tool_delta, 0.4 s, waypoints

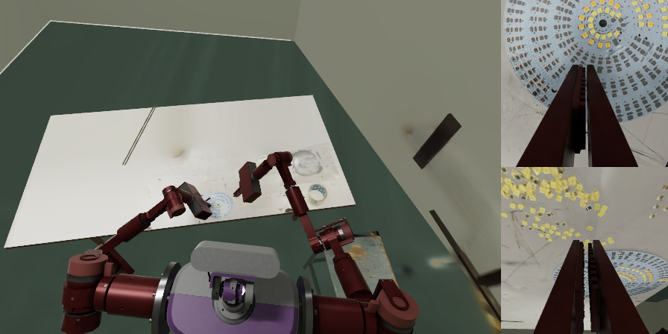R -32 1143 617, -50 87 -6, 15 2 -99, 2. L -162 1154 560, 36 90 25, 56 0 -83, 0. Camera 1171, 2 83 56, 100 -3 0

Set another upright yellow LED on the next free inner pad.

R437581535491500484498 L500500500
